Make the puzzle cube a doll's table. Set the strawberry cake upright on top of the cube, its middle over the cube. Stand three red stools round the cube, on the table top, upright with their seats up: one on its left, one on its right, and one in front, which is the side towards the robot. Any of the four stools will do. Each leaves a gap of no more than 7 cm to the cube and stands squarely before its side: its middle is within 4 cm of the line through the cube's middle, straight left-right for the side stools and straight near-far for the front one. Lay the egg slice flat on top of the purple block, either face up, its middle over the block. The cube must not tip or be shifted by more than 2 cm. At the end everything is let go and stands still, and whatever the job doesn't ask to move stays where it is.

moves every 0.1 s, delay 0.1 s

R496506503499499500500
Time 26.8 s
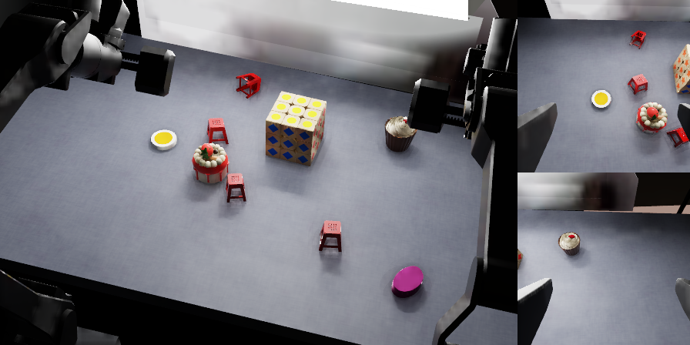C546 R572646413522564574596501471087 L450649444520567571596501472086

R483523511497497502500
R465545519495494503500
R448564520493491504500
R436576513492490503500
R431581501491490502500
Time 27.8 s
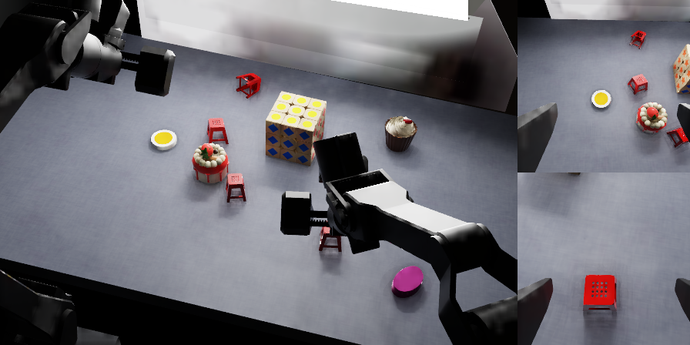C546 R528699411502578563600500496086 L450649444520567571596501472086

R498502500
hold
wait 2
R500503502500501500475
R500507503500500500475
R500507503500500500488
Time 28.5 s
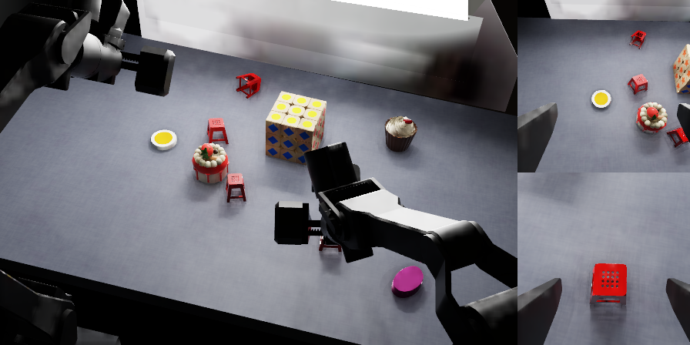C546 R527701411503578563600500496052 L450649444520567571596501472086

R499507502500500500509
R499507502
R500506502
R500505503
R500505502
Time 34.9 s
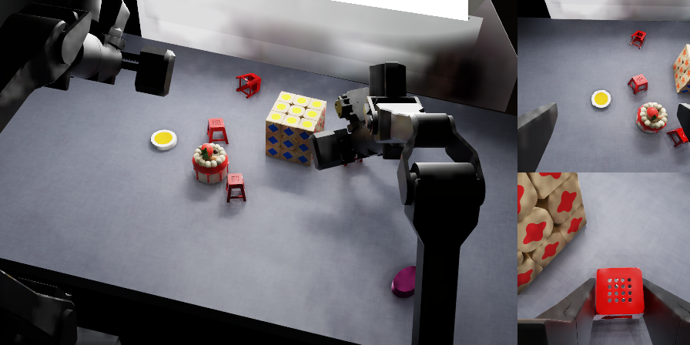C546 R539709463480577560595501531025 L450649444520567571596501472086

hold
hold
R500501500500500500537
R500500500500500500537
R500499500499500500527
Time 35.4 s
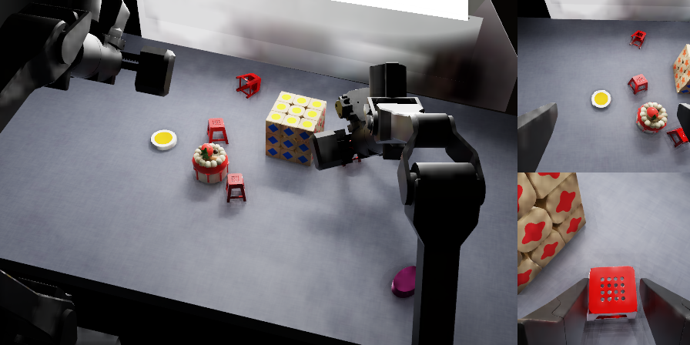C546 R539709463480578560595501531056 L450649444520567571596501472086

R500498500500500500505
R500489501
R500482500
R493463497501501500500
R486452492
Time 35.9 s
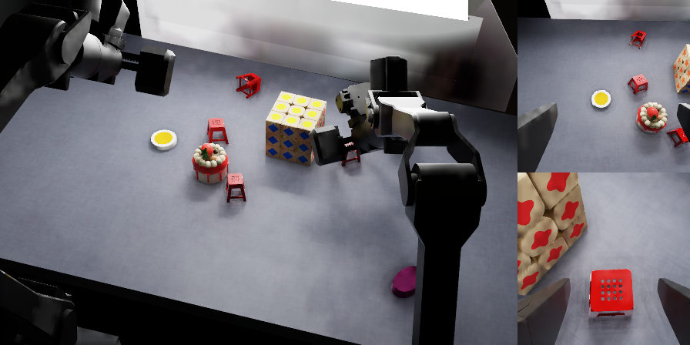C546 R538702462480578559595501531062 L450649444520567571596501472086

R479448488500503500500
R475451487500504501500
R473453485500504501500
R473452485500503501500
R484470492
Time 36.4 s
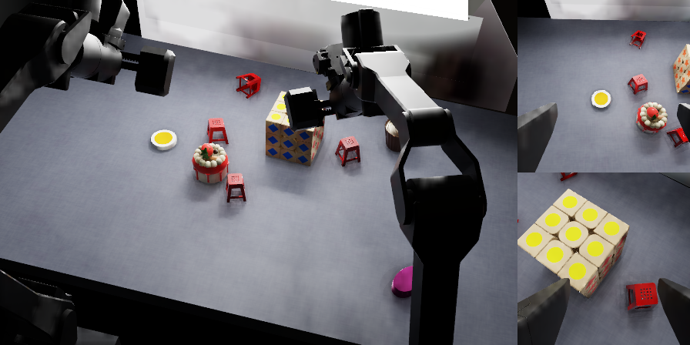C546 R525678457483578560596501526062 L450649444520567571596501472086

R496490498
hold
hold
hold
hold
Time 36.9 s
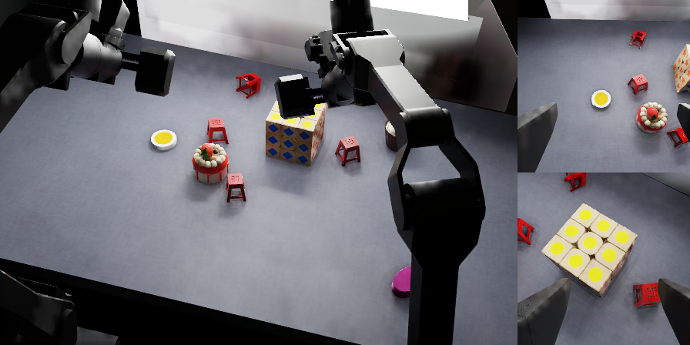C546 R524675456484578560597501525062 L450649444520567571596501472086

R491505498498501500500
R467521492491503501500
R441539481483505502500
R426551469479507500500
R426551462480508496500
R440543462484508494500
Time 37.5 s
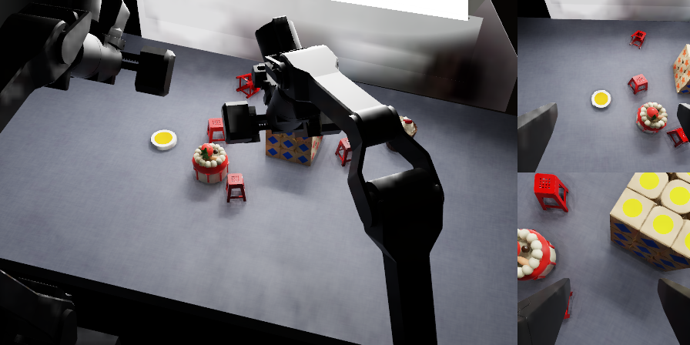C546 R497693445490591540599504516062 L450649444520567571596501472086

R462527473491505495500
R486510489497503498500
R498501499
hold
hold
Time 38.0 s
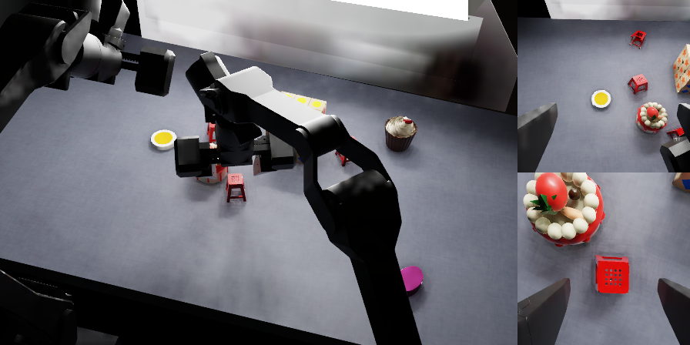C546 R488700438496594533599500511062 L450649444520567571596501472086

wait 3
R500504500
R500506501
R500508501
R500507502500501500500
R500507500
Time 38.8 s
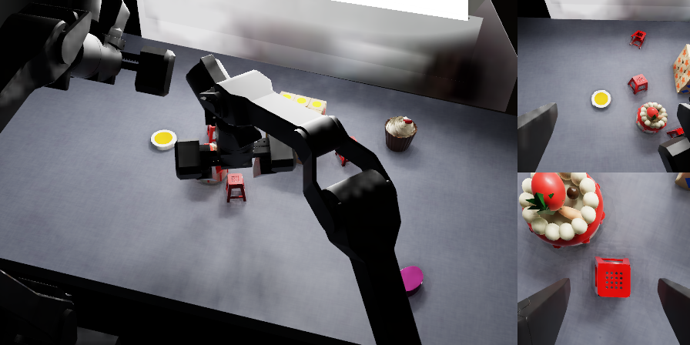C546 R488702438496594533599500511062 L450649444520567571596501472086

R500506501
R500506501
R500505500499501500500
R500505501
R500505501
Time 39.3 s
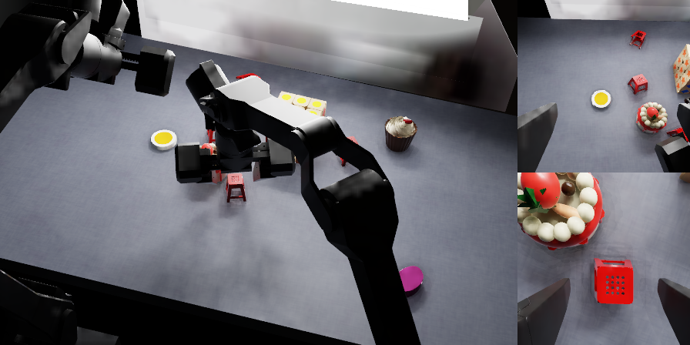C546 R488705439497594533600500509062 L450649444520567571596501472086

R500505501
R499505501
R500505501500501500500
R500505501
R501506501
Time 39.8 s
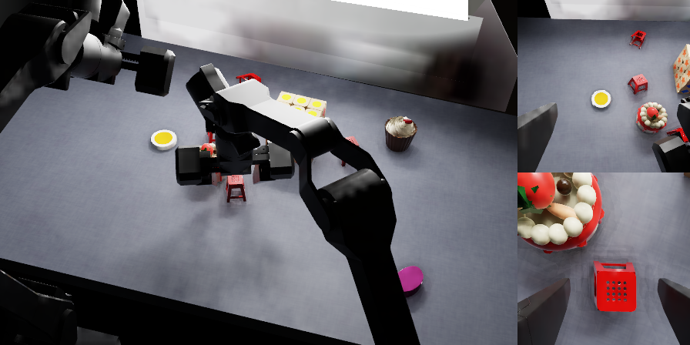C546 R488707439497594533600500508062 L450649444520567571596501472086

R501506500
R500502500
hold
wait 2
R501501500500501499492
R500500500500500500492
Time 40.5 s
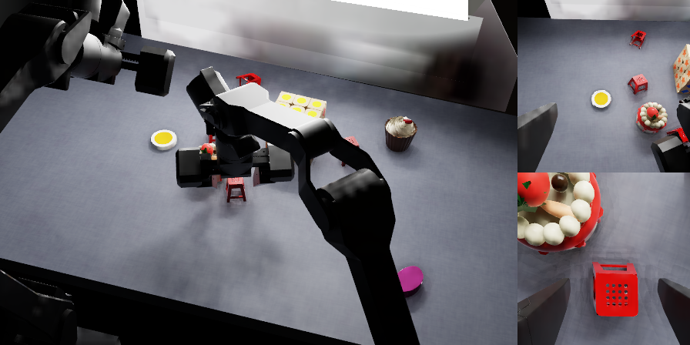C546 R488708439497594533600500508058 L450649444520567571596501472086

R501501500500500500484
R500501500500500500484
R500500500500500500484
R500500500500500500484
R500500501500500500484
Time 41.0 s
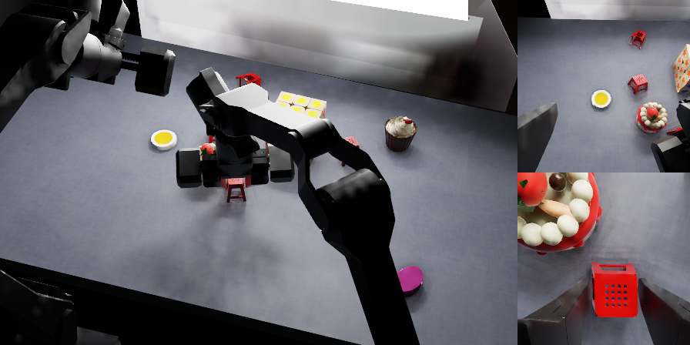C546 R488708439497594533600500508025 L450649444520567571596501472086

R500500500500500500485
R500500500500500500485
R500500500500500500492
R500500500500500500492
R500492500500500500492
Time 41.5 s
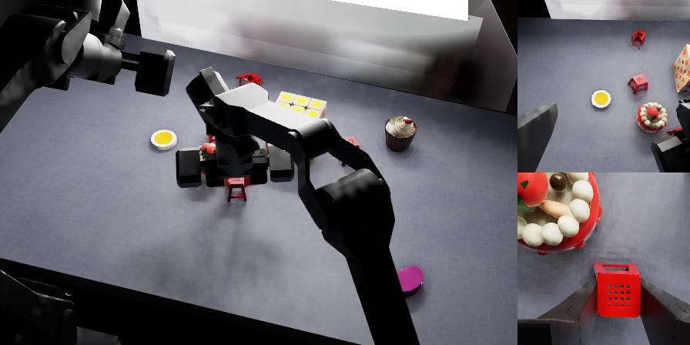C546 R488708439498595533600500508023 L450649444520567571596501472086

R500485499
R511471502
R523460506
R518472506
R505490502
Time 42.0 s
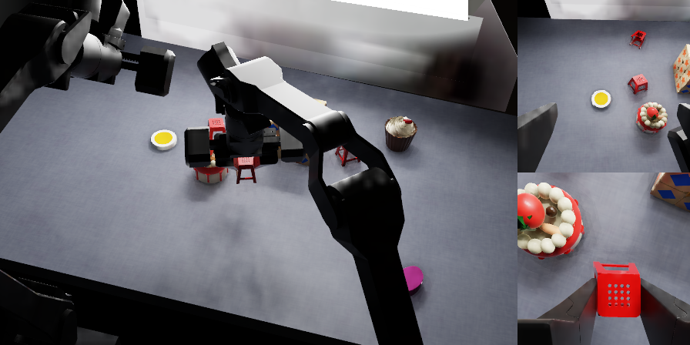C546 R494695441498594533600500507023 L450649444520567571596501472086

R498502499
hold
hold
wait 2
R515509507500502500490
R544527517501502499490
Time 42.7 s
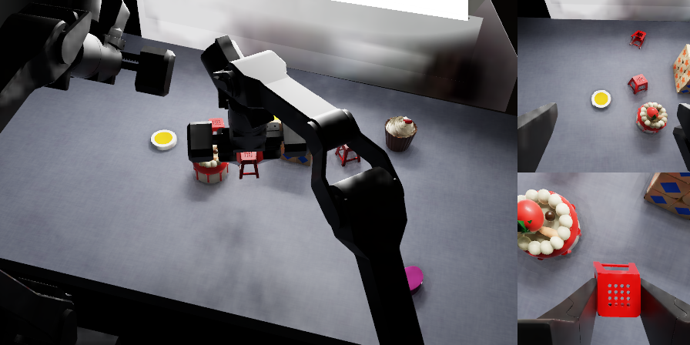C546 R494696441497595533600500507023 L450649444520567571596501472086

R553532518501502499490
R531518509
R506504501
R497499499
hold
